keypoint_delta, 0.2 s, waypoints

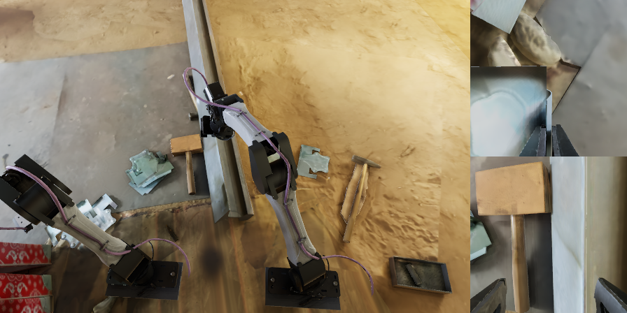R -84 833 614, -30 92 26, 95 27 14, 54. L -622 940 334, -29 95 -11, -66 -12 74, 4. Camera 1023, 0 85 53, 100 0 0

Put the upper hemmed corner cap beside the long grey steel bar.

R550447497502498518512497512 L500500500504501497498500504
